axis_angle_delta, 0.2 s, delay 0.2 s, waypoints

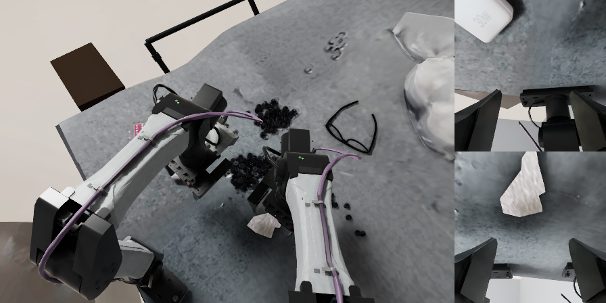R 267 15 91, 2 -1 -100, -1 -100 1, 87. L 204 222 129, 1 -1 -100, -11 -99 1, 82. Camera 69 -4 814, 34 26 -90, 62 -79 0

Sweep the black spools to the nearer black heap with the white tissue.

right position: -0.5 0.9 -4.0; rotation: 0.12 0.87 -0.48 1.8
left position: -2.4 2.9 1.1; rotation: -0.01 0.18 0.98 6.4; gripper: 8.2
